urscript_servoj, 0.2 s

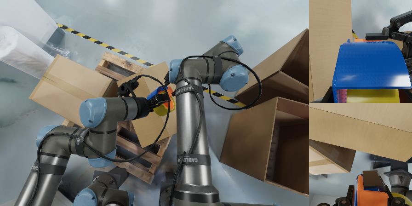R joints -84 -111 -80 -106 136 39, 531 -92 692, -39 66 -64, -75 -63 -19, 42. L joints -90 -78 -118 -54 56 -36, 463 -81 727, 33 -55 -77, 39 -66 64, 88. Camera 335 -105 1322, 21 9 -97, 13 -99 -6
servoj([-1.4738, -1.9370, -1.4006, -1.8547, 2.3650, 0.6844]) # right
rq_move(134) # right
servoj([-1.5662, -1.3579, -2.0525, -0.9390, 0.9804, -0.6316]) # left
rq_move(0) # left

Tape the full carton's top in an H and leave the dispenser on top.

servoj([-1.4735, -1.9349, -1.4019, -1.8547, 2.3638, 0.6846]) # right
rq_move(251) # right
rq_move(118) # left
